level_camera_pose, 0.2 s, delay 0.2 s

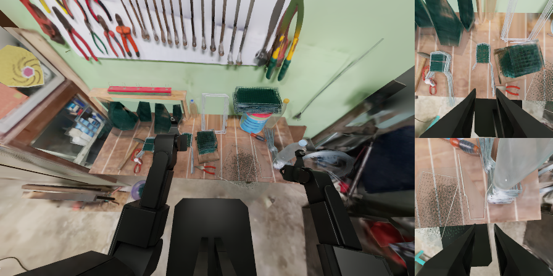R 378 610 163, -1 92 40, 99 7 -15, 33. L -135 510 269, 0 89 45, 100 1 -1, 36. Base. Camera 733, -1 86 50, 100 1 0
R595653291499592540599507485033 L466627317500589545600501499036 B500500500

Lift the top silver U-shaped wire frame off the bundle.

L466627317499589545600501499036 B518500500
